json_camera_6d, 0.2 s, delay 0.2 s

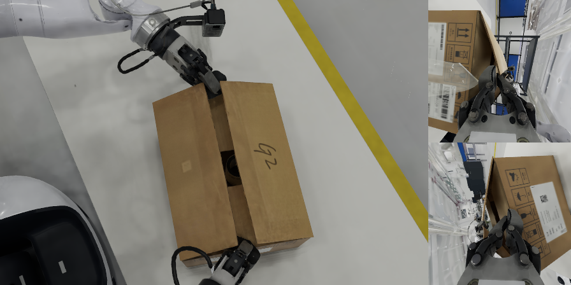R 59 177 866, 52 -58 62, -23 61 76, 0. L 6 -99 924, 75 66 -4, 13 -21 -97, 0. Camera 1052, 0 -31 -95
{"right": {"position": [0.059, 0.177, 0.866], "rotation": [0.820, 0.541, -0.185, -0.230, 0.608, 0.760], "gripper": 0.000}, "left": {"position": [0.006, -0.099, 0.924], "rotation": [0.646, -0.724, 0.243, 0.132, -0.208, -0.969], "gripper": 0.000}}

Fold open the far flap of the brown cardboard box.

{"right": {"position": [0.057, 0.180, 0.871], "rotation": [0.819, 0.545, -0.179, -0.244, 0.613, 0.751], "gripper": 0.000}, "left": {"position": [0.038, -0.109, 0.898], "rotation": [0.610, -0.752, 0.250, 0.136, -0.212, -0.968], "gripper": 0.000}}
